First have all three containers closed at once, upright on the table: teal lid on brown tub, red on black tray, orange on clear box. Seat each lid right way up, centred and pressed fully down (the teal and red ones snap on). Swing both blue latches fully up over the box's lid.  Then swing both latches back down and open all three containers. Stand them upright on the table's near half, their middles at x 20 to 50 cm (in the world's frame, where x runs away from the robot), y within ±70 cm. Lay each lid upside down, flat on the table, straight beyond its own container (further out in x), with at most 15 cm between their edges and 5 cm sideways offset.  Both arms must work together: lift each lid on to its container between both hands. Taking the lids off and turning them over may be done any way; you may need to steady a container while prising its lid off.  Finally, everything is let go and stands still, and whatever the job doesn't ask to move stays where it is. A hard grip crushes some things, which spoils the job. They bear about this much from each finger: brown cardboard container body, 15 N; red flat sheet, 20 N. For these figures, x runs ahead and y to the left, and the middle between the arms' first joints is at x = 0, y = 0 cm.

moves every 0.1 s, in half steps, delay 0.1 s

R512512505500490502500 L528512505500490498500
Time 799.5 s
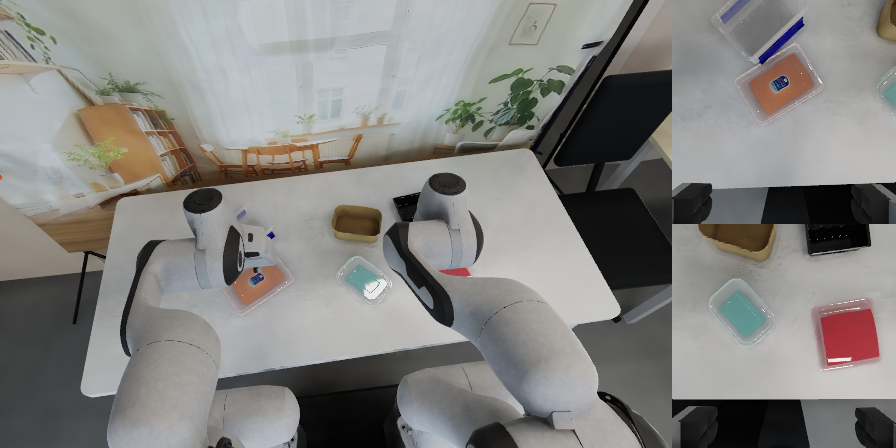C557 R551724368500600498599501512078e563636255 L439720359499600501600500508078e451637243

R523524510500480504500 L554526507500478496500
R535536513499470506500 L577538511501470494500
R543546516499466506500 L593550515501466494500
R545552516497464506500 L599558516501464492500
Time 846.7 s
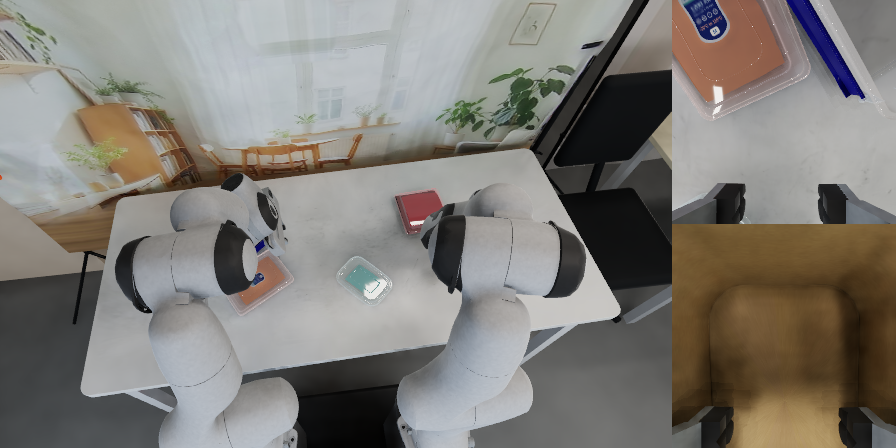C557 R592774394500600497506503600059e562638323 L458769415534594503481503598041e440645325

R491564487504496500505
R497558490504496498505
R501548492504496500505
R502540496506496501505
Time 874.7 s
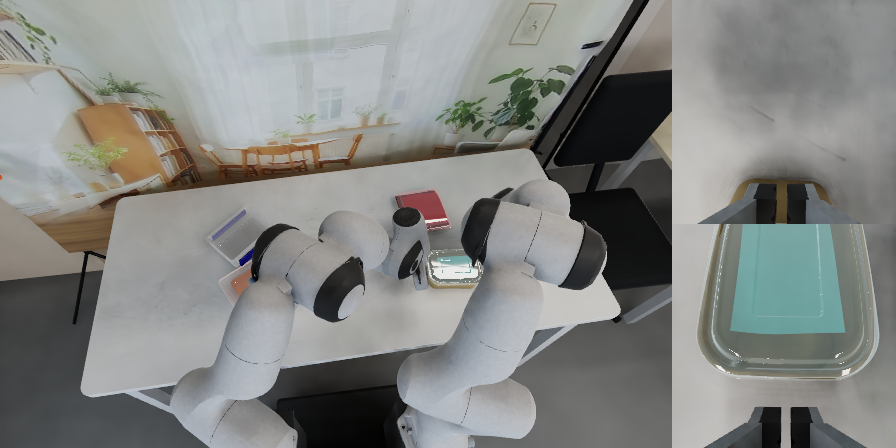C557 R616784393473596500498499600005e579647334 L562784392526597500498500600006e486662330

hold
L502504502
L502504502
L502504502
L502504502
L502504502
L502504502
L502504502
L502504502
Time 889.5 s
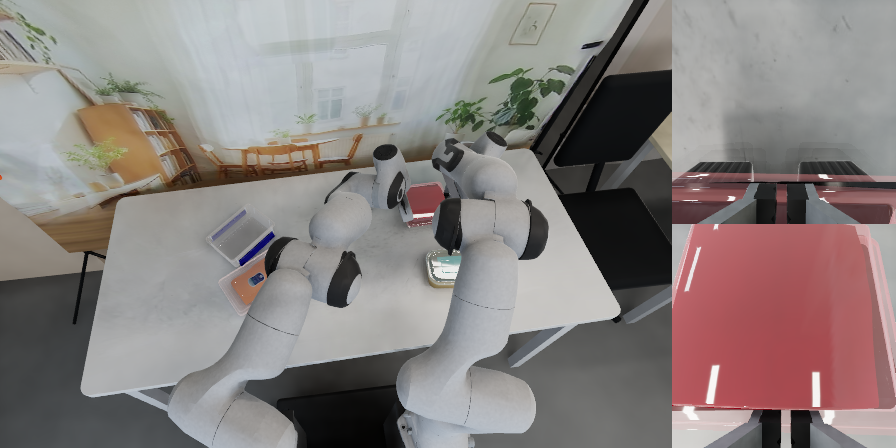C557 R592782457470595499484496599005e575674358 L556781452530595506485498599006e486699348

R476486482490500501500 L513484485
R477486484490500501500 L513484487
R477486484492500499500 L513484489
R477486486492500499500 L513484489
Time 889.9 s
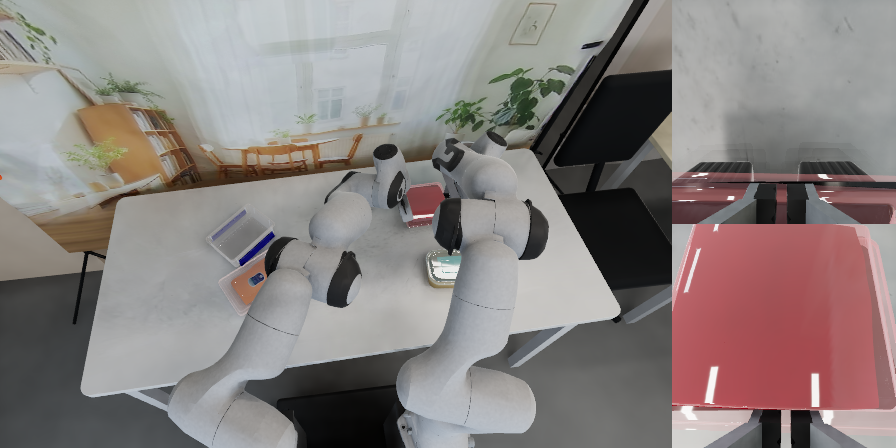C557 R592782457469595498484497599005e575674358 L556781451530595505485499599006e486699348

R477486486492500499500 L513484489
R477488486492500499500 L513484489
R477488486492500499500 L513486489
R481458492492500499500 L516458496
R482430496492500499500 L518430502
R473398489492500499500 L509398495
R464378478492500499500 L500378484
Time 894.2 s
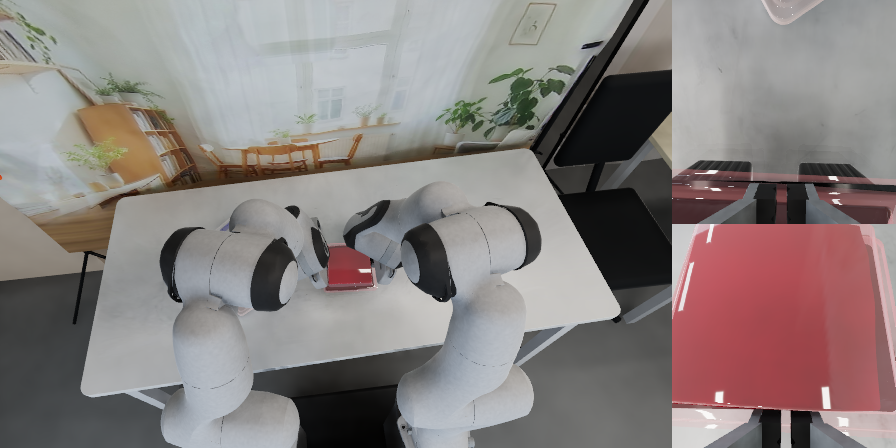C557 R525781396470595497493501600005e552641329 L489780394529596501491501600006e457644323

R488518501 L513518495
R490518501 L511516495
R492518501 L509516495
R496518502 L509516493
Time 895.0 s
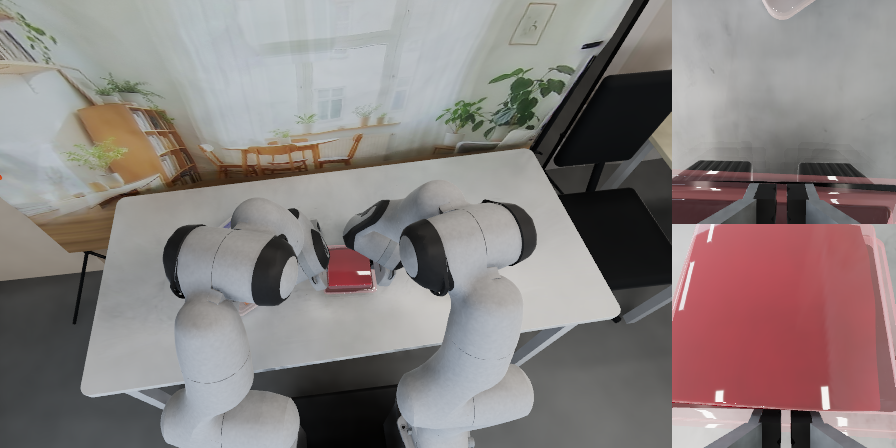C557 R525784396470595497492501600005e552643332 L489783394529596501491501600006e457646325

R494506501 L507506493
R492506501 L505504494
R492506499 L505502494
R492504499 L504500496
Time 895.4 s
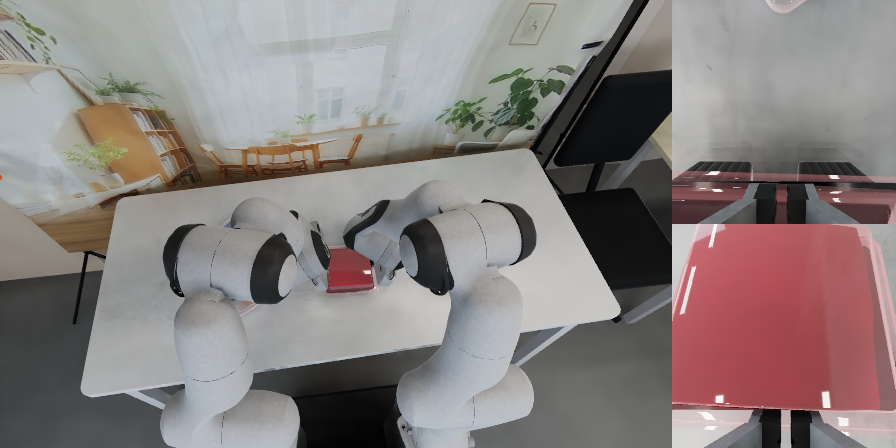C557 R526784396470595497492500600005e552643332 L490784394531595502492501600006e456646326

R492502499 L504498496
R492502499 L504496496
R492502499 L504496496
R494504499 L504500496
R494508499 L506504497500498500500
R494512499 L506508497
R494516499 L504512498
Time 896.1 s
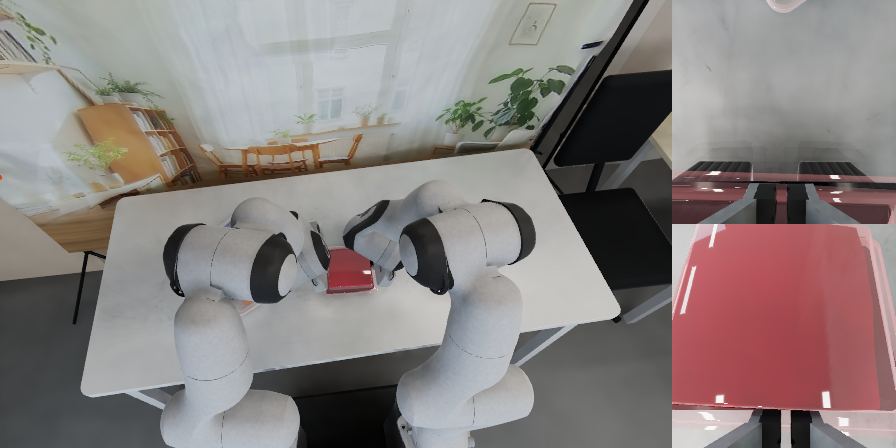C557 R526785396470595497492500600005e552644333 L490785394531595502492501600006e456647326

R494518499 L504514498
R492518501 L504514498
R494512501 L504510500
R494508501 L506504503
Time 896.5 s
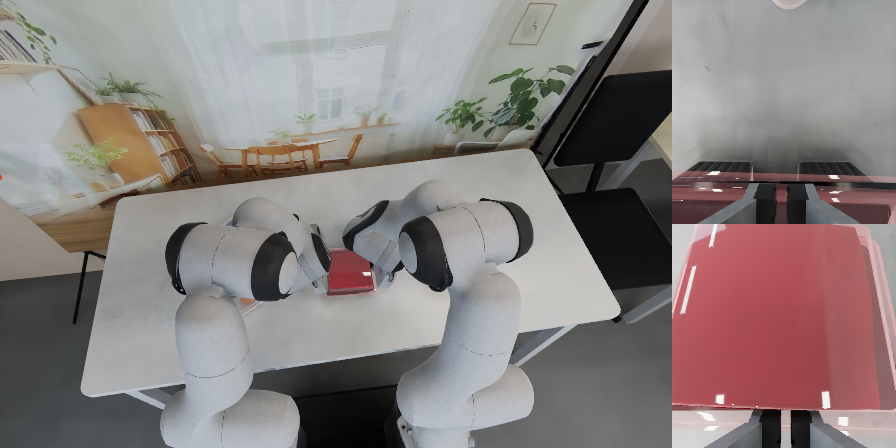C557 R526787396470595497492500600005e552645335 L489787393530595502491501600006e456648328

R502502504 L500500502
R506500503 L494498501
R510498503 L488496501
R516498504 L482496500
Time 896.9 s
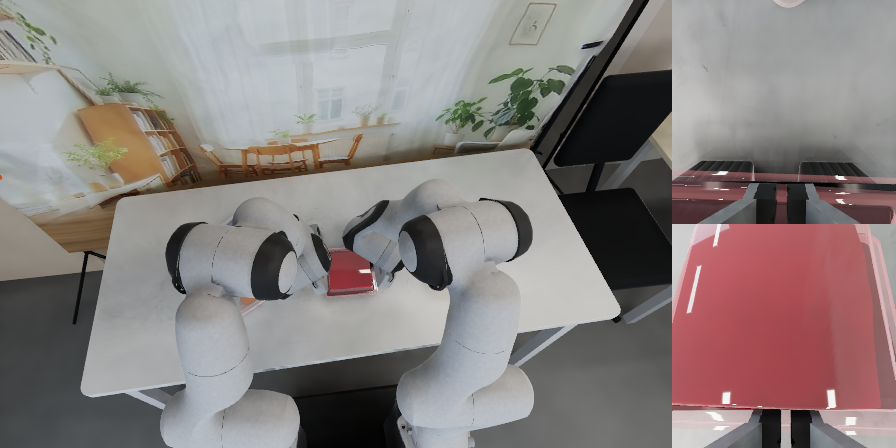C557 R526788396470595497492500600005e552645335 L490787393531595502491500600006e456648328

R522496502 L476496500
R528496503 L472494497
R526496502 L474494498
R522496500 L478494496
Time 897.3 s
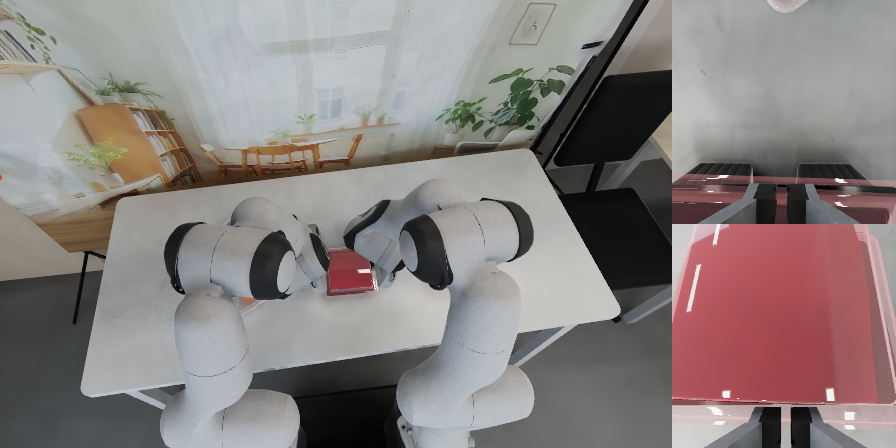C557 R527788396470595498492500600005e552645335 L489787394531595503491500600006e456648328

R518496500 L482494494
R514496499 L484494494
R514496499 L484496494
R514496499 L484496494
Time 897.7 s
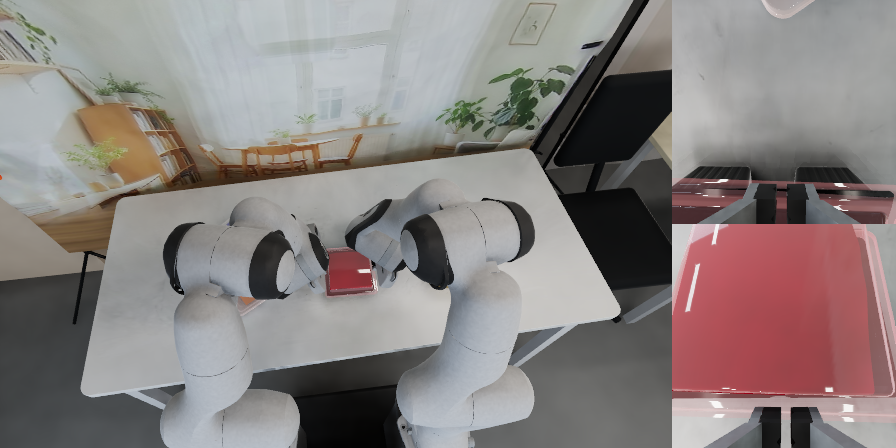C557 R527788397469595498492500600005e553645335 L488787394531595503491500600006e455648328

R512496497 L487496493
R510496497 L491496491
R508496497 L493494491
R504496498 L497494494
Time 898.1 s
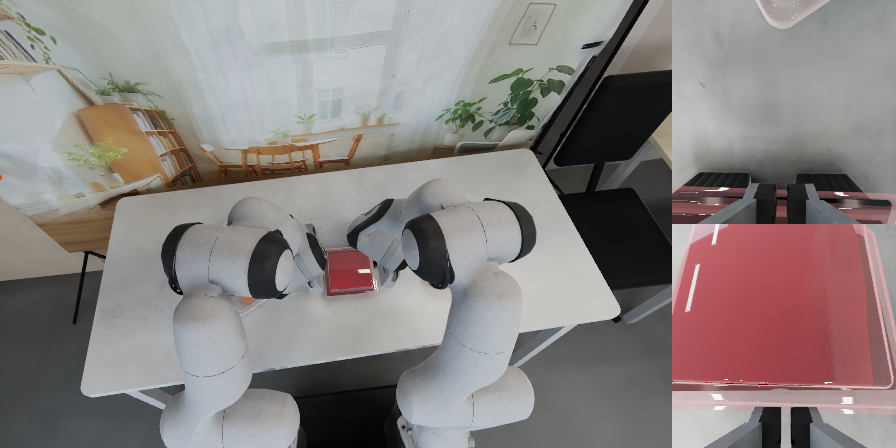C557 R529788397469595498492500600005e553645335 L486787394531595503491500600006e455648328

R502496498 L498494496
R500496498 L500496498
R500496498
hold
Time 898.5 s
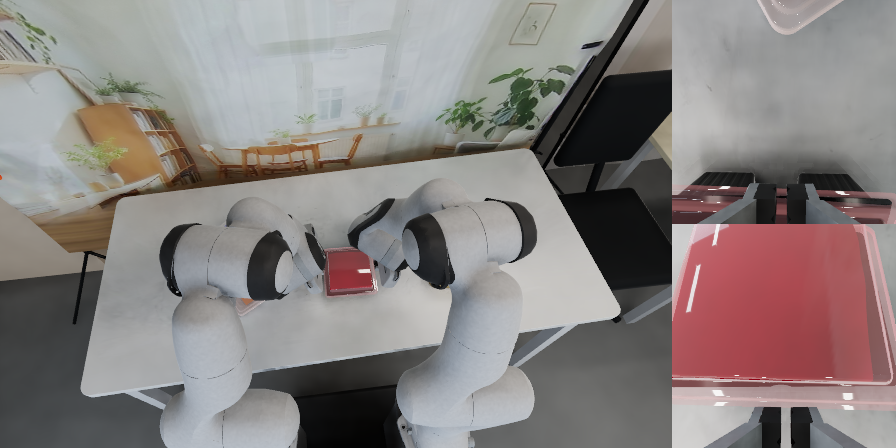C557 R529787397469595497492500600005e553645335 L486786393531595502491501600006e455647327

hold
hold
hold
hold
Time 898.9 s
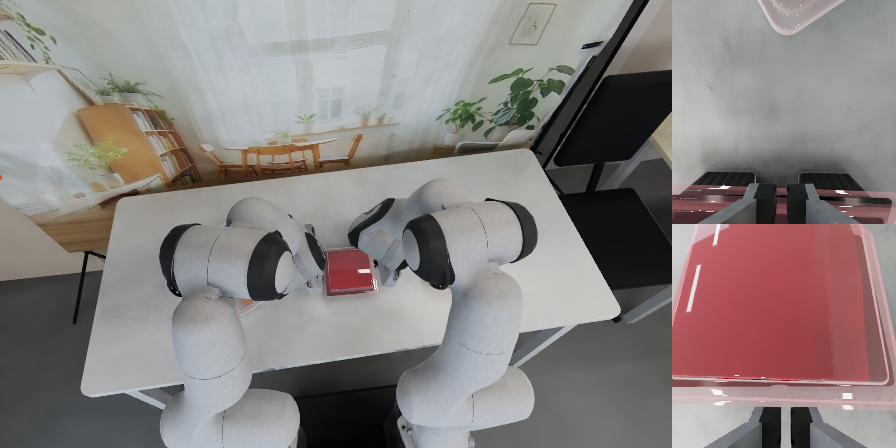C557 R529787397469595497492500600005e553645335 L486786393531595502491501600006e455647327

hold
hold
hold
hold
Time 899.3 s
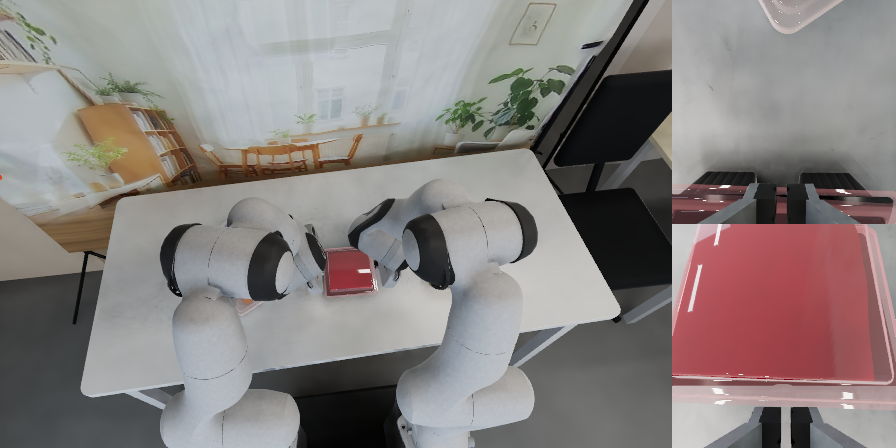C557 R529787396469595497491500600005e553645334 L486786393531595502491501600006e455647326

hold
R500484500 L500474502
R500468500 L500446502
R500454500 L498418502
R498446500 L492396501502500500500
R498446498498502500508 L463414505504508504513
R498450496498502500508 L433438506507516509513
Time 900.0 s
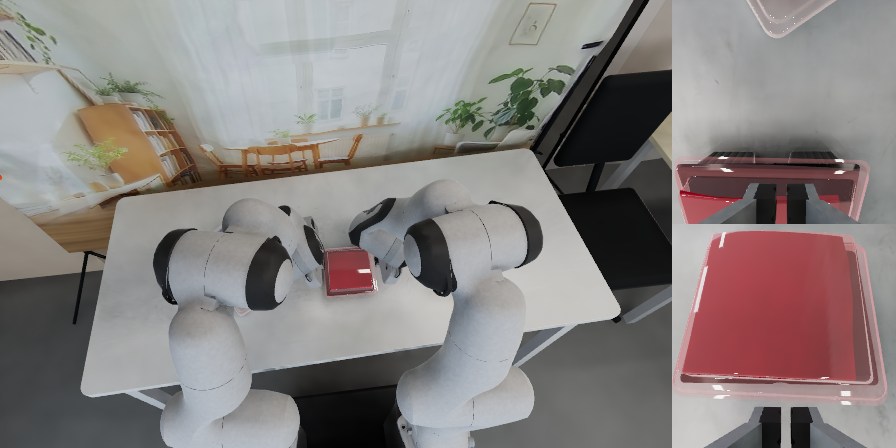C557 R529782397469595497490499599007e553642330 L486777395532595503493499600008e455643321

R498456496 L413466510507520511507
R498464502 L402482513507524511511
R497472508 L398488516507528511511
R497476514 L400488519509530511507
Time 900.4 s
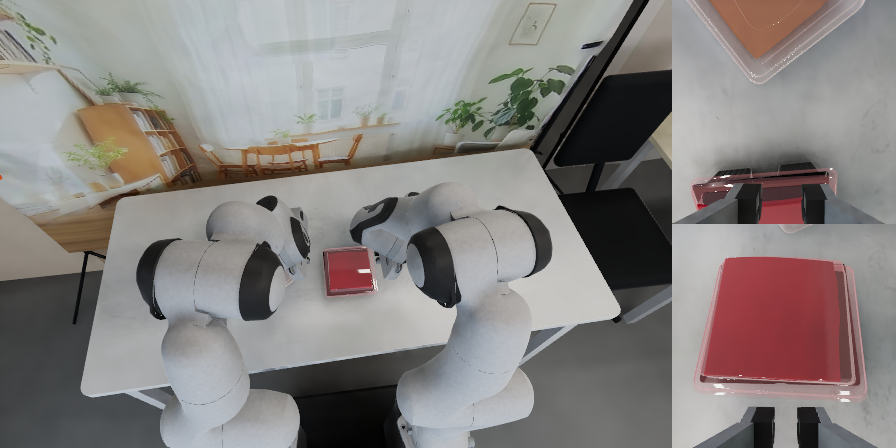C557 R529776397469595497489500599012e553639325 L476771397528596504500495600022e453639316

R496484522498504502510 L401486523509532511516
R495490530498504502510 L405484527509532511516
R494494538498504504506 L407482529509532509509
R494496542498502504509 L407482531507532509500
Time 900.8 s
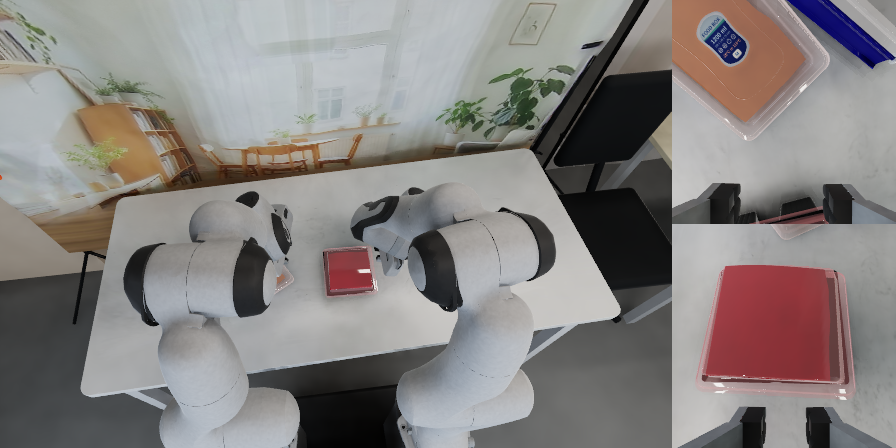C557 R529772398469595497490499599022e554638323 L461770400523597505515491599046e449639315

R492500543498502502509 L405484531507532509500
R492504545498504502507 L404484533507532511500
R491510547498504502510 L404486533507532511500
R491512549496504504510 L404488533507532511500
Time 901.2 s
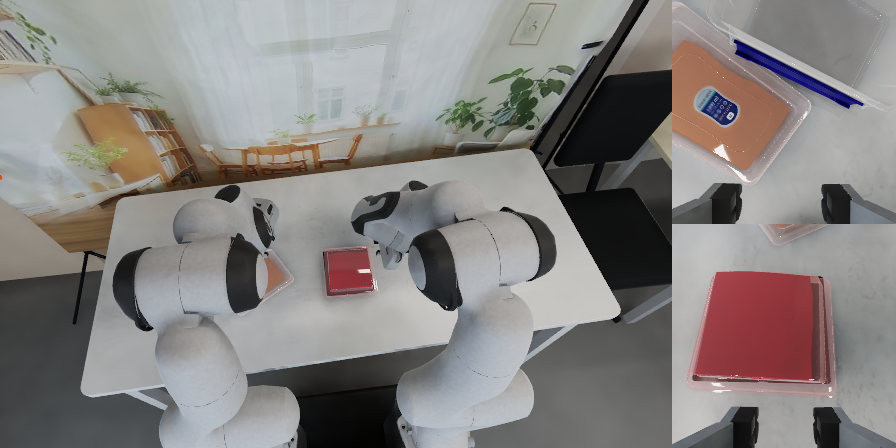C557 R529770403469595498489499599033e554638324 L446767404519598507531488594045e445639315

R491514551496504504506 L404490535505532511500
R490512559496504504500 L404494535505532511500
R490512567 L402496537505534511500
R489512569 L408500537503532510500
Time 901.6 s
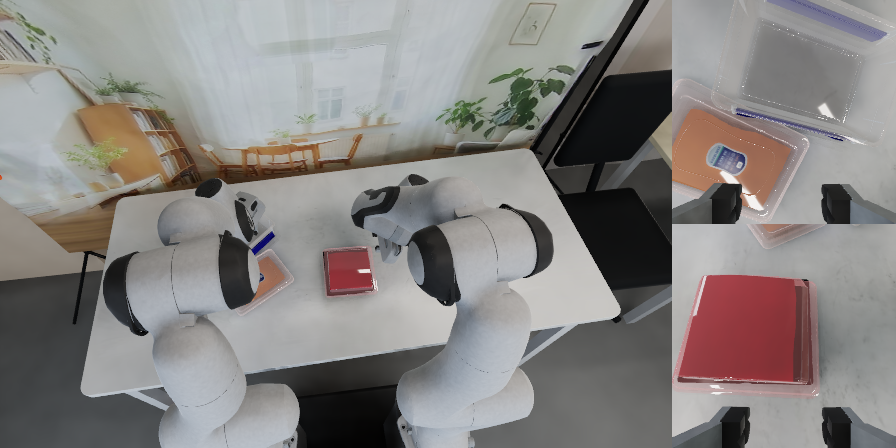C557 R528769408468595498490499599041e554639326 L432763408514599508546486588045e442639315

R490514559 L431506532501524508500
R491516553 L441508530501520506500
R491516547 L449508527501518506500
R492516545 L451508525501518506500
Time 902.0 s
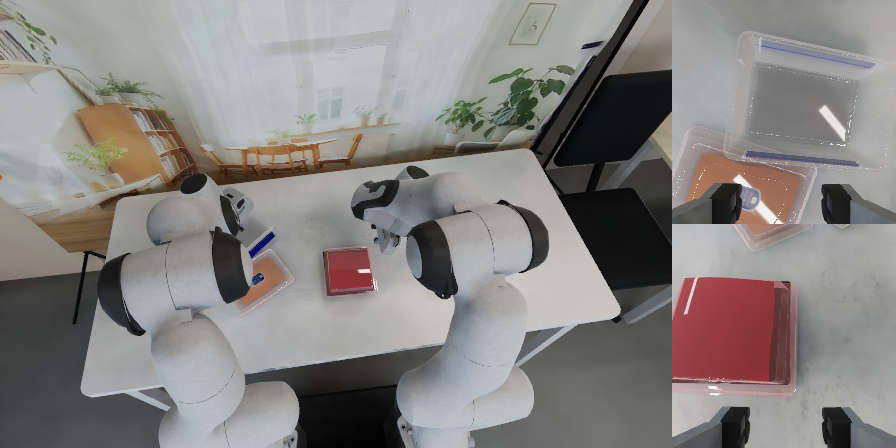C557 R528768413467595498490499599041e554641329 L422762410512599509555486582045e440640316

R492516541496502504500 L454508524499516506500
R492516537 L458508520500514504500
R493516535 L464508519500512504500
R495516534 L468508517500510504500
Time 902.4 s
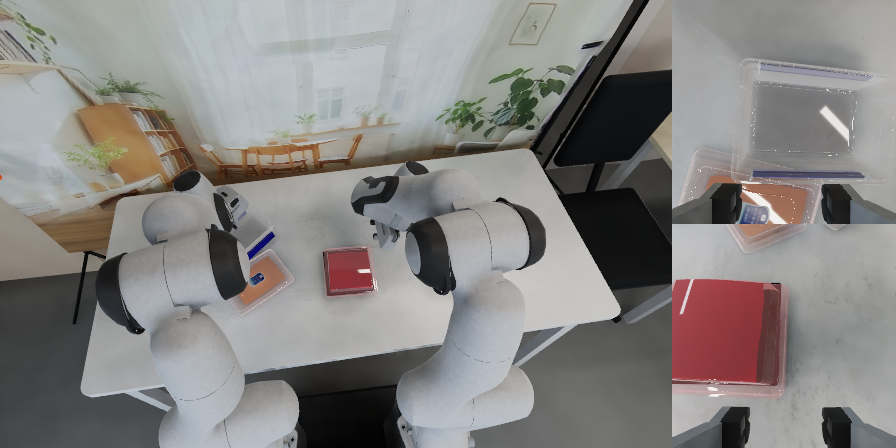C557 R527768417467594497490499599041e554642331 L416761413510599510561486578045e438641317

R495516532 L470508517498510504500
R495516530 L470508515498510504500
R495516530 L470508515498508502500
R496516526 L475510514500506502500
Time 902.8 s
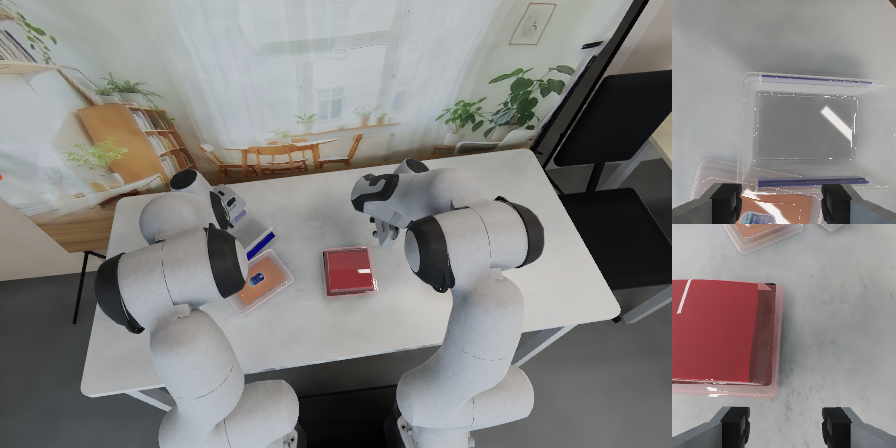C557 R527768419467594497489499599041e554643332 L414761413509599509564487576045e437641318

R494516524 L481510512
R494516520 L485512511
R496516518 L489510511
R496516518 L489510511
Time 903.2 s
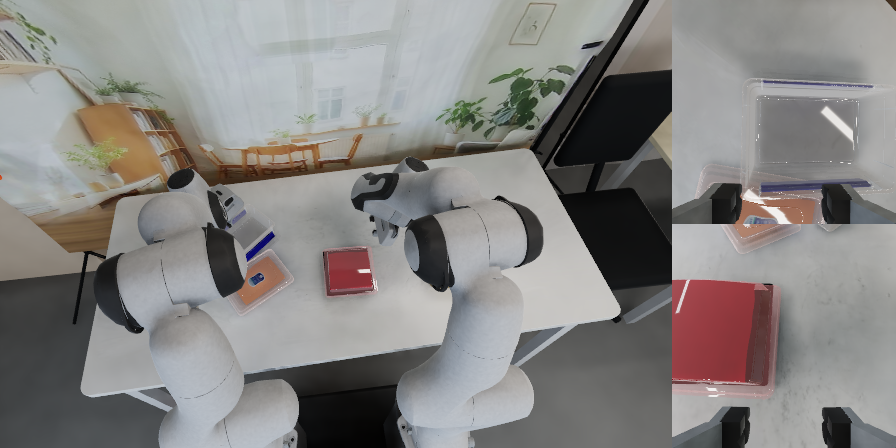C557 R527768420466594497489499599041e554644333 L412761414509599510565487575045e437642318

R496516518 L489510511
R496516516 L489510509
R497512512 L493508507
R499508508 L497504506
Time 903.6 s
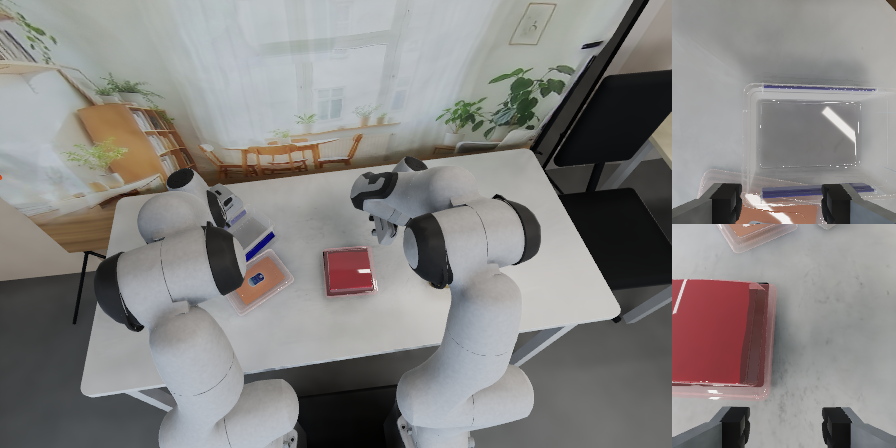C557 R526769422466594496490500600041e554645335 L411762415508599509566488574045e436642319

L502502502
L504498500
R500494498 L504498498
R498494496 L502496498
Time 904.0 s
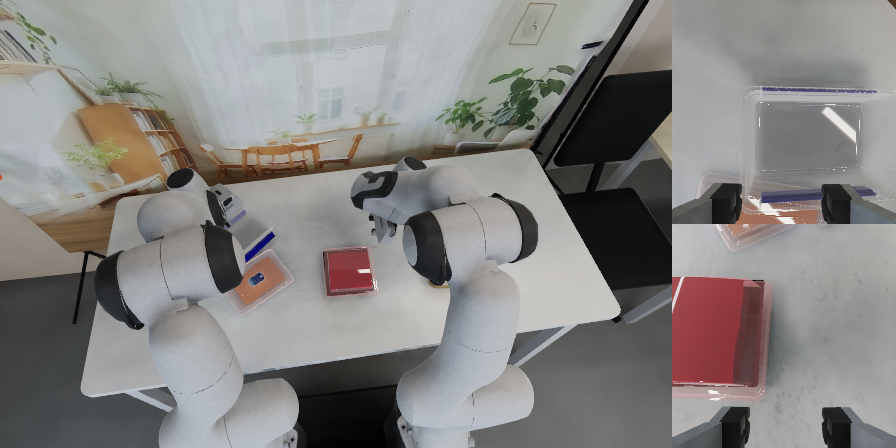C557 R527770423466594496491501600041e554646336 L411763415508599509566488574045e436643320

R498496496 L500496498
R498496496 L500496498
R498496496 L500498496
R500496496 L500498496
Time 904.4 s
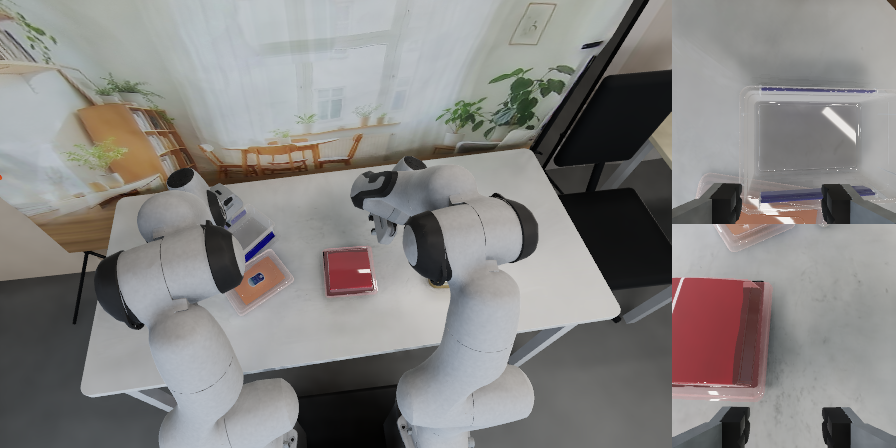C557 R526770423466594496491501600041e554646336 L411763416508599509566488574045e436643320

R500496496 L500498496
R500496496 L500498496
R500496496 L500498496
R500496496 L502498496
R502496496 L502498496
R503498494 L502498496
R503500494 L502498496
R500500496 L502498496
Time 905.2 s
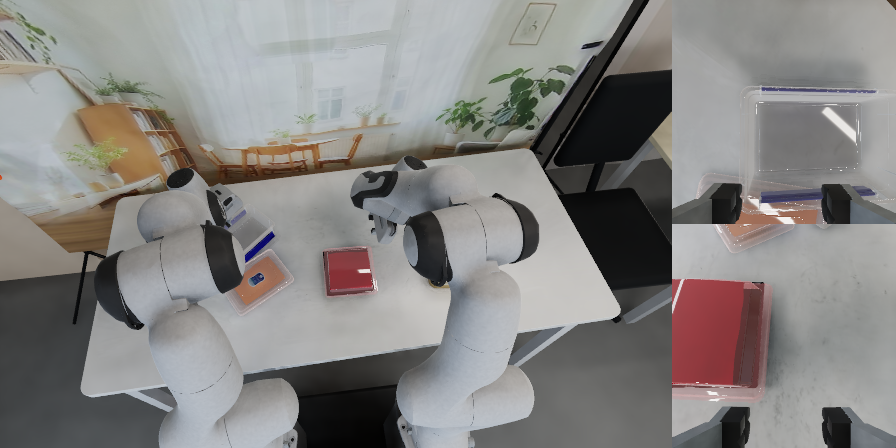C557 R526770423466594496491500600041e554646336 L411763415508599509566488574045e436643320

L502498498
L500498498
hold
hold
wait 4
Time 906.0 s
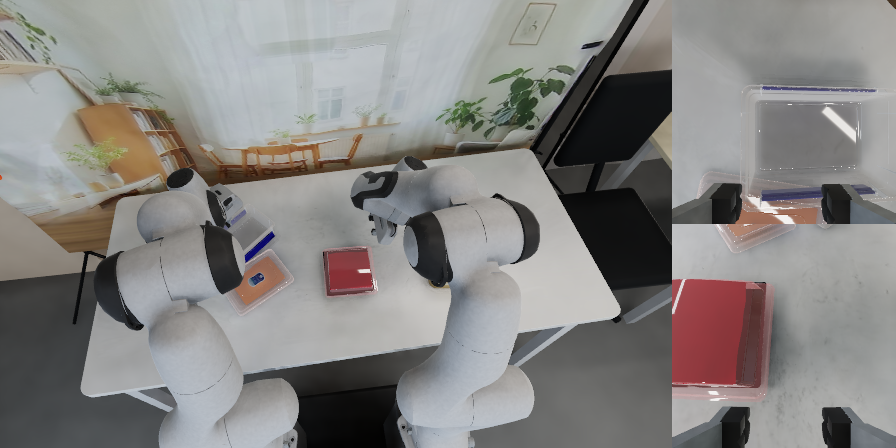C557 R526770422466594496491501600041e554645336 L411762415508599509566488574045e435643320

L489526493
L477554484
L468578479
L469572489
L470584495
L476590502
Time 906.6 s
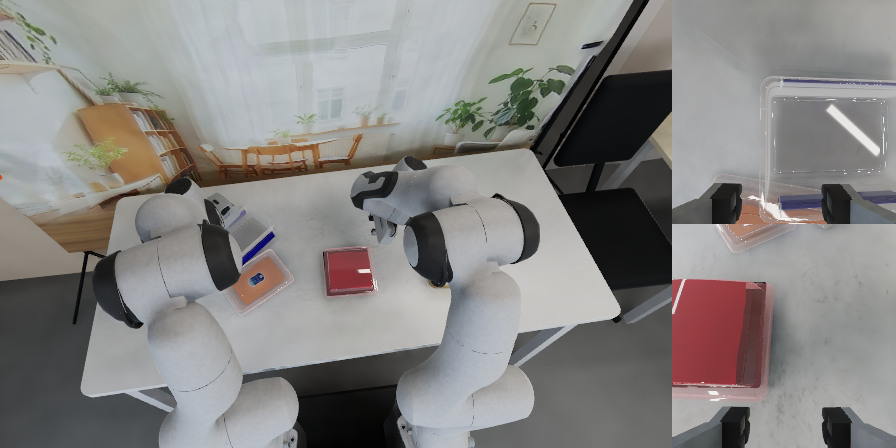C557 R526770422466594496491501600041e554645336 L408768411508599507566489575045e434644321

L483574506
L489570511
L493564513
L494562518506502499500
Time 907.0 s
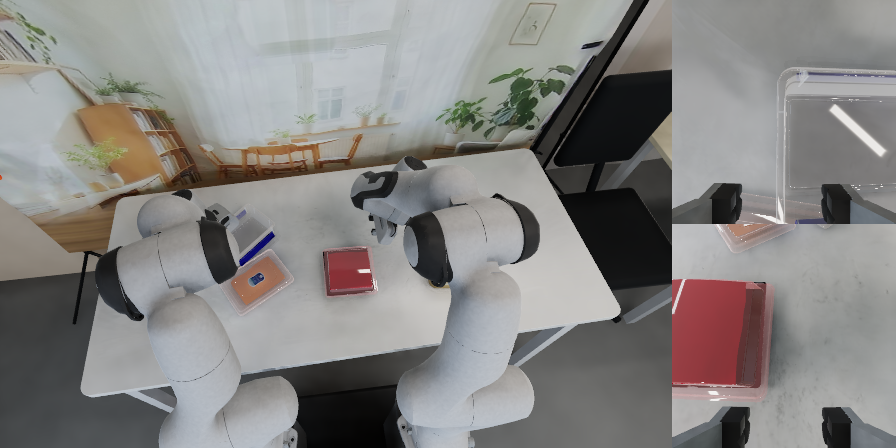C557 R526770422466594496491501600041e554645336 L405778409508600506566490574045e431648326

L494564520506502499500
L494552522506500499500
L494538524506500499500
L494526524506500499460
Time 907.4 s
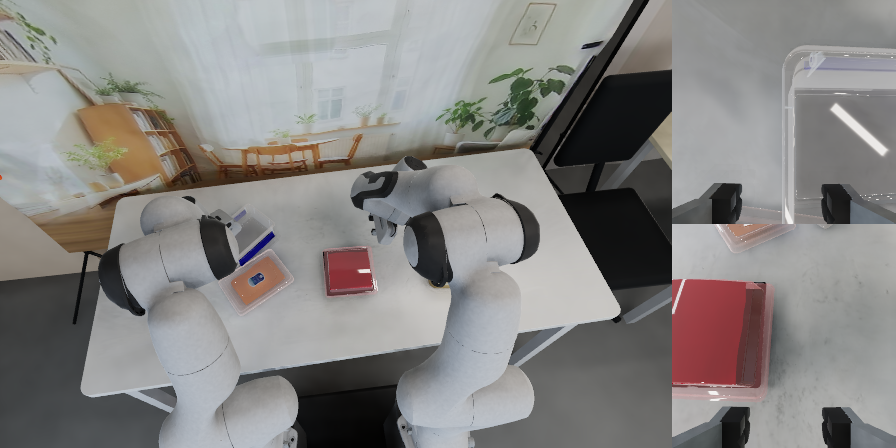C557 R526770422466594496491501600041e554645336 L406784408508600506567490574045e430651329

L494518526506500499460
L494516524506500499471
L494516524506500499493
L494516520506500499494
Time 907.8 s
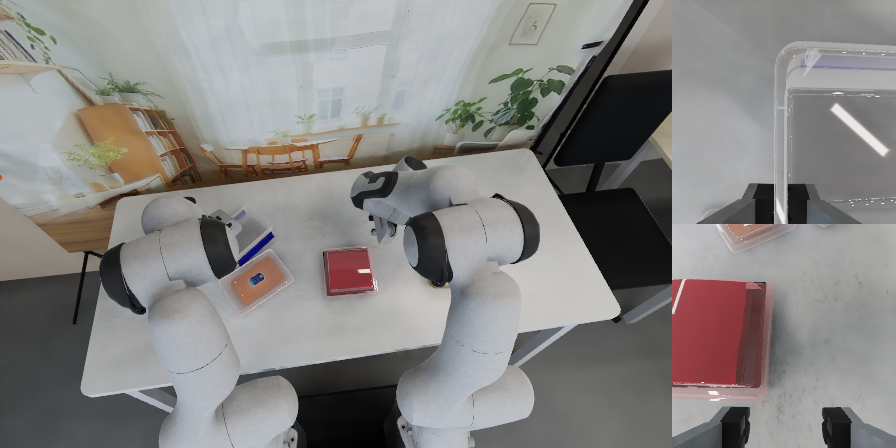C557 R526770422466594496491501600041e554645336 L405785409508599507567490574007e430652330

L495516514504500500494
L497498506
L500480502
L500464500
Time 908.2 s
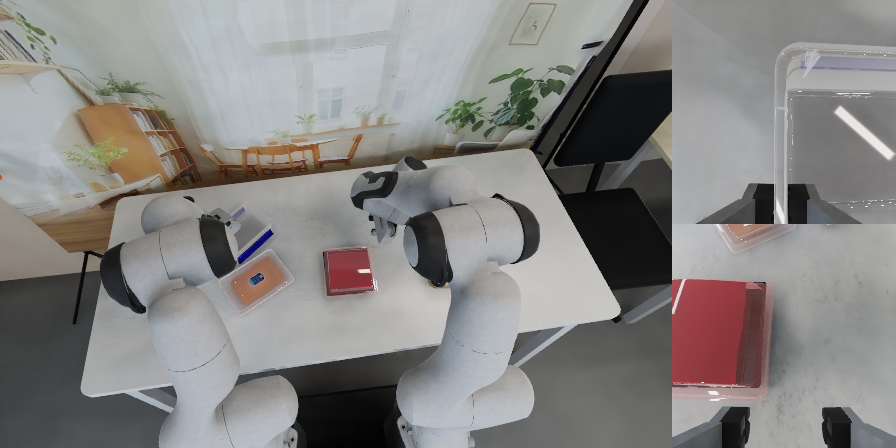C557 R526770422466594496491501600041e554645336 L405785411508599509567488574007e429653331

L500446500
L502448498
L503456492
L503466488
